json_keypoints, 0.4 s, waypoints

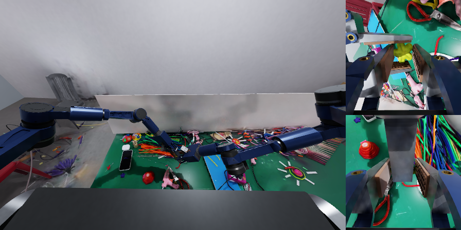R 344 -31 186, 29 55 -79, 88 -47 0, 32. L 347 -24 189, -31 -60 -74, 35 66 -67, 26. Base. Camera 16 -1 822, 74 0 -67, 1 -100 1
{"right": {"points": [309.6, -96.8, 280.3, 321.0, -19.0, 186.0, 367.1, -43.4, 185.9]}, "left": {"points": [383.9, 47.3, 277.6, 355.0, -9.3, 173.2, 339.0, -39.3, 204.0]}, "base": [0.0, 0.0, 0.000]}

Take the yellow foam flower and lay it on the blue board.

{"right": {"points": [309.6, -96.9, 280.3, 323.6, -20.4, 185.9, 364.8, -42.3, 185.9]}, "left": {"points": [383.9, 47.3, 277.6, 357.2, -5.0, 168.9, 336.8, -43.5, 208.3]}, "base": [0.0, 0.1, 0.000]}
